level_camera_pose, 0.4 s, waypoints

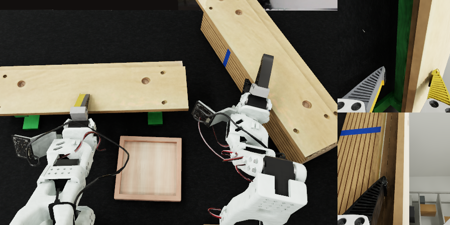R 169 458 292, 19 15 97, 12 -99 12, 69. L -132 507 232, -3 65 76, -2 -76 65, 45. Camera 573, 3 90 43, 100 -3 0
R542615323519515597512401512069 L467627308497565576498424565045

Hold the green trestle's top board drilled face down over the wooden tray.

R535618324510518598538408513058 L467622308496552585499414552034
